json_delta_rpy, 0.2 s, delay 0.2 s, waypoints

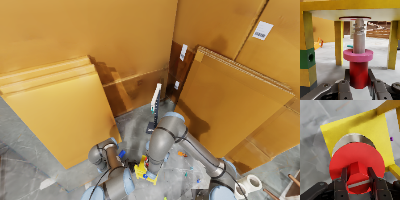R 352 30 340, -1 -1 -100, -84 54 0, 33. L 364 131 60, -13 -99 0, -99 13 2, 26. Camera -73 52 1576, 70 -1 -72, 0 -100 2

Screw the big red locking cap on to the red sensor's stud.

{"right": {"position": {"x": 2.0, "y": 0.1, "z": -17.4}, "rotation": {"roll": 0.1, "pitch": -0.4, "yaw": 46.0}, "grip": 0.01}, "left": {"position": {"x": -4.9, "y": -49.8, "z": 0.9}, "rotation": {"roll": 0.0, "pitch": -0.4, "yaw": 0.0}, "grip": 0.00}}
